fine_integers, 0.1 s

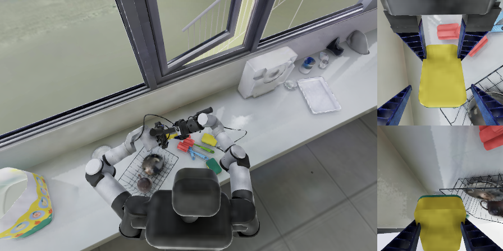R 488 121 187, 2 75 -66, -88 -30 -37, 57. L 463 160 221, 44 -23 -87, -88 -30 -37, 97. Camera -9 -16 1326, 44 3 -90, 2 -100 -2
48792,12087,18652,-20148,12197,5175,5704,46282,15968,22070,-23400,17991,-7772,9696

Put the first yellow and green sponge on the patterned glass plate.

48833,12089,18659,-20157,12206,5165,4604,46474,15913,21446,-23517,18045,-7669,5581
